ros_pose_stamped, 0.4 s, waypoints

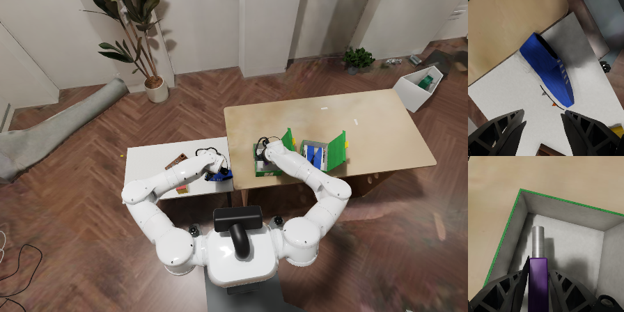R 535 -186 68, 41 11 -91, 23 -97 -1, 20. L 449 97 134, 30 3 -95, -83 50 -25, 39. Camera -127 11 1316, 48 -2 -88, -8 -100 -2
right_pose: {position: {x: 0.5354, y: -0.1861, z: 0.0676}, orientation: {x: -0.970, y: -0.114, z: -0.213, w: 0.029}}
right_gripper: {position: 0.0197}
left_pose: {position: {x: 0.4493, y: 0.0967, z: 0.1336}, orientation: {x: -0.496, y: 0.854, z: -0.065, w: 0.138}}
left_gripper: {position: 0.0391}

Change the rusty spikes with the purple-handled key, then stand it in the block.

right_pose: {position: {x: 0.5363, y: -0.1868, z: 0.0906}, orientation: {x: -0.969, y: -0.116, z: -0.216, w: 0.027}}
right_gripper: {position: 0.0000}
left_pose: {position: {x: 0.4484, y: 0.1010, z: 0.1367}, orientation: {x: -0.496, y: 0.855, z: -0.065, w: 0.139}}
left_gripper: {position: 0.0399}
